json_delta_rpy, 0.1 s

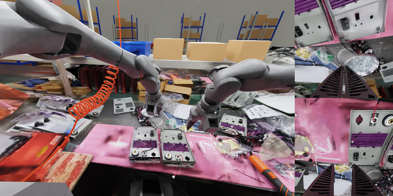R 249 -226 126, 39 -2 -92, 6 100 0, 53. L 399 -39 129, 52 -15 -84, 28 96 0, 3. Base. Camera -242 26 557, 89 -1 -46, 0 -100 0

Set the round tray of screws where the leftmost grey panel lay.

{"right": {"grip": 0.45}, "left": {"position": {"x": -4.9, "y": 13.0, "z": 10.4}, "rotation": {"roll": 0.1, "pitch": -0.1, "yaw": 0.6}, "grip": 0.00}}
